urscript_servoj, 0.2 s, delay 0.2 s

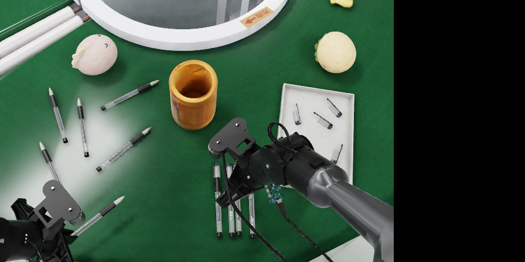R joints 28 100 -58 6 35 -20, 315 -107 57, 24 19 -95, -70 71 -4, 12. L joints -16 71 -26 -21 34 49, 199 204 58, 26 -27 -93, 73 68 0, 5. Camera 7 -9 850, 45 -1 -89, 0 -100 2
servoj([0.4866, 1.7540, -1.0195, 0.1125, 0.6137, -0.3498]) # right
rq_move(217) # right
servoj([-0.2819, 1.2323, -0.4489, -0.3708, 0.5901, 0.8491]) # left
rq_move(239) # left

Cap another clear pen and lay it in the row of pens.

servoj([0.5665, 1.7919, -1.0962, 0.2700, 0.6961, -0.7054]) # right
rq_move(255) # right
servoj([-0.2653, 1.1540, -0.4100, -0.3824, 0.6498, 0.8959]) # left
rq_move(255) # left
